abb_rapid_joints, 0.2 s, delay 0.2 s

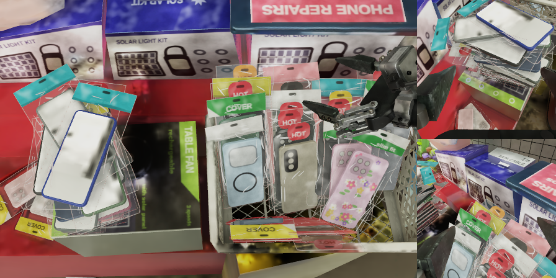R joints -156 13 142 139 98 -38 -2, 410 -172 575, 69 54 -48, 64 -76 6, 88. L joints 148 -12 -130 -98 -55 9 78, 378 375 545, 39 -72 -58, -92 -35 -17, 88. Camera 117 62 1123, 39 -8 -92, -21 -98 0
T_ROB_R: MoveAbsJ [-155.8,13.3,141.9,139.2,98.4,-37.9,-1.9], vmax, fine, tool0;
T_ROB_R: g_MoveTo 88.2;
T_ROB_L: MoveAbsJ [147.8,-12.0,-130.1,-98.4,-54.9,9.1,78.0], vmax, fine, tool0;
T_ROB_L: g_MoveTo 88.2;

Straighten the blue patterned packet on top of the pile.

T_ROB_R: MoveAbsJ [-157.2,1.7,143.7,139.3,102.8,-41.6,7.3], vmax, fine, tool0;
T_ROB_L: MoveAbsJ [148.2,-4.6,-130.9,-93.9,-51.3,7.2,83.0], vmax, fine, tool0;
